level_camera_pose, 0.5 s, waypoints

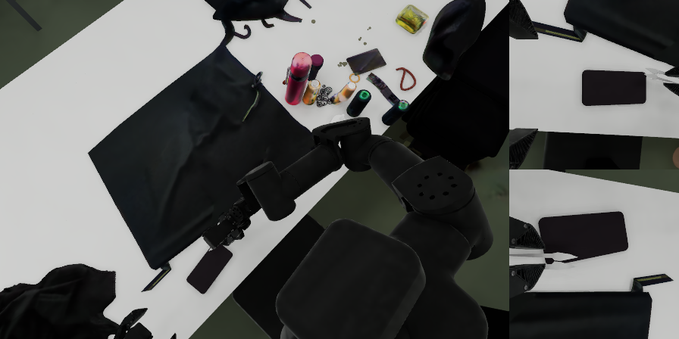R -108 930 23, -36 87 -35, -68 1 73, 19. L -260 863 -208, 25 91 34, 80 0 -60, 100. Camera 994, 0 97 26, 100 0 0
R473733256464587465432501573019 L435716198525591534580500440100

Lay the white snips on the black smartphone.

R467732240467587463426501568000
